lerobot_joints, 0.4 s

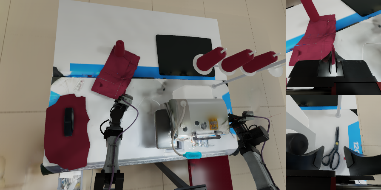R joints -37 114 73 8 -32 -18, 465 -496 92, 88 0 -47, -1 -100 -2, 69. L joints -7 131 77 38 12 10, 600 149 56, 91 -32 -27, -36 -93 -11, 9. Camera 447 202 852, 19 -20 -96, -4 -98 20
{"right_j1.pos": -36.6, "right_j2.pos": 114.3, "right_j3.pos": 72.7, "right_j4.pos": 7.9, "right_j5.pos": -32.0, "right_j6.pos": -18.3, "right_grip.pos": 79, "left_j1.pos": -6.5, "left_j2.pos": 131.1, "left_j3.pos": 77.1, "left_j4.pos": 37.9, "left_j5.pos": 12.3, "left_j6.pos": 10.2, "left_grip.pos": 10}

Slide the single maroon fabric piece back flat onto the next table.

{"right_j1.pos": -36.6, "right_j2.pos": 114.3, "right_j3.pos": 72.7, "right_j4.pos": 7.9, "right_j5.pos": -32.0, "right_j6.pos": -18.3, "right_grip.pos": 80, "left_j1.pos": -4.0, "left_j2.pos": 145.6, "left_j3.pos": 102.1, "left_j4.pos": 22.9, "left_j5.pos": 13.8, "left_j6.pos": 11.6, "left_grip.pos": 0}
